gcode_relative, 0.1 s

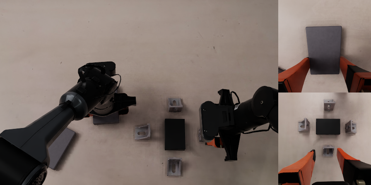R 279 -170 83, 3 36 -93, 100 0 3, 51. L 357 92 25, 10 1 -99, 7 -100 -1, 69. Camera 60 5 899, 37 0 -93, -1 -100 0

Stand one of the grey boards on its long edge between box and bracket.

T1 G91 G1 X-7.8 Y1.3 Z13.1 A-1.2 B-2.1 C2.5 S52.0
T2 G91 G1 X-3.6 Y-1.9 Z8.6 A-0.6 B0.3 C-1.1 S28.1
